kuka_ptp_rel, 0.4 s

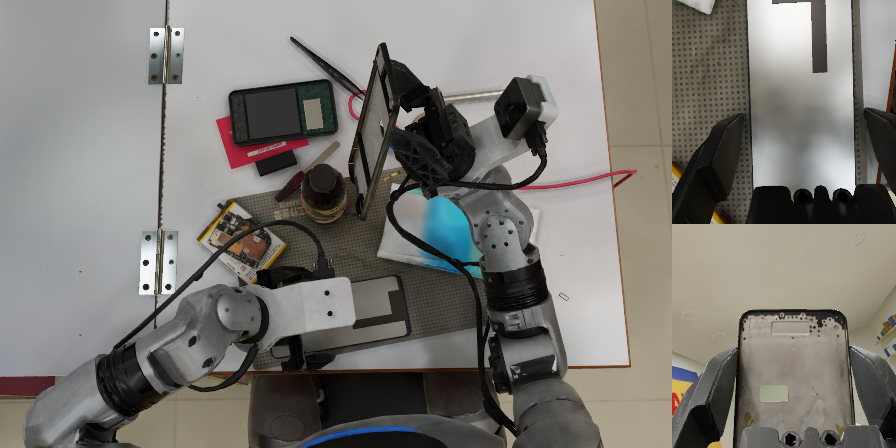R joints -31 -8 -2 5 76 15 48, 328 -54 290, 29 53 79, 93 1 -36, 73. L joints -41 56 -47 -40 -36 64 -38, 187 29 14, 1 -58 -81, -100 -4 2, 81. Camera 88 27 905, 22 -3 -97, -14 -99 0

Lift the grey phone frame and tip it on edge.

R: GRIP(60.0)
L: PTP_REL {A1 -1.65, A2 -0.31, A3 2.70, A4 -1.31, A5 -2.19, A6 3.44, A7 -0.99}
L: GRIP(82.1)
